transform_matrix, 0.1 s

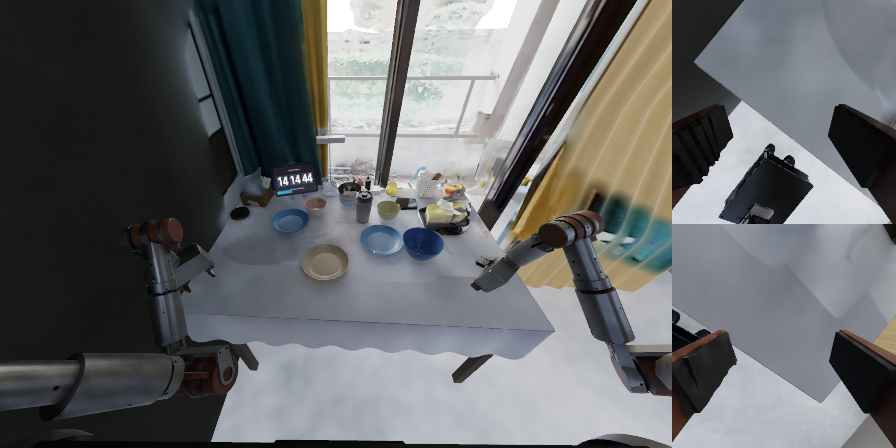R 583 -455 167, 30 -1 -95, 60 -77 20, 72. L 581 448 161, 30 2 -95, 61 -77 18, 72. Base. Head 0 41. Camera 148 -1 771, 76 1 -65, 1 -100 -1
right matrix: 0.737 0.604 0.303 0.583 0.635 -0.773 -0.006 -0.455 0.230 0.196 -0.953 0.167; gripper: 0.072
left matrix: 0.735 0.608 0.299 0.581 0.633 -0.774 0.017 0.448 0.241 0.177 -0.954 0.161; gripper: 0.072
base: 0.000 0.000 0.000
head: 0.000 0.717

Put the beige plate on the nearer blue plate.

right matrix: 0.737 0.604 0.303 0.583 0.635 -0.773 -0.006 -0.454 0.230 0.196 -0.953 0.167
left matrix: 0.735 0.608 0.299 0.581 0.633 -0.774 0.017 0.447 0.241 0.177 -0.954 0.161
base: 0.001 -0.001 0.000
